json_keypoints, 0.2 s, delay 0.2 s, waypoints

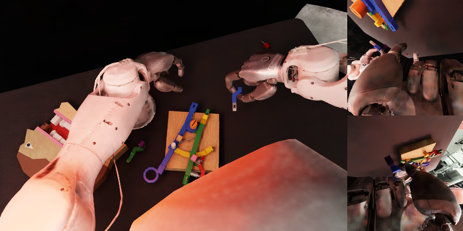R 429 -220 120, -5 32 -95, -99 -15 0, 6, tips -46 -86 191, -46 -102 194, -28 -77 96, -8 -81 89, 9 -88 81. L 542 -100 93, -17 -47 -87, 95 -32 -1, 28, tips -54 74 195, -51 111 195, -29 79 95, -10 81 92, 9 87 82. Camera 186 62 801, 34 -14 -93, -37 -93 0
{"right": {"points": [435.5, -258.5, 233.1, 442.2, -218.2, 119.5, 416.1, -222.2, 119.6], "thumb": [-45.5, -86.2, 191.0], "index": [-45.9, -102.2, 194.0], "middle": [-28.1, -76.8, 96.2], "ring": [-8.0, -81.2, 89.4], "little": [9.5, -88.5, 80.7]}, "left": {"points": [562.2, -43.9, 196.7, 565.0, -108.3, 92.7, 519.3, -92.6, 92.9], "thumb": [-53.5, 73.8, 194.9], "index": [-51.0, 111.0, 194.8], "middle": [-28.7, 78.7, 95.4], "ring": [-9.7, 80.8, 91.6], "little": [8.8, 87.5, 81.6]}}

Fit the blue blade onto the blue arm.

{"right": {"points": [466.4, -243.3, 206.9, 475.6, -193.8, 97.5, 455.6, -193.8, 97.7], "thumb": [-45.7, -86.1, 191.1], "index": [-45.6, -101.4, 193.6], "middle": [-28.0, -76.6, 96.3]}, "left": {"points": [562.5, -43.6, 196.8, 566.0, -108.1, 92.6, 518.8, -92.3, 93.2], "thumb": [-53.5, 74.1, 194.8], "index": [-50.9, 110.7, 194.8], "middle": [-28.7, 78.7, 95.3]}}
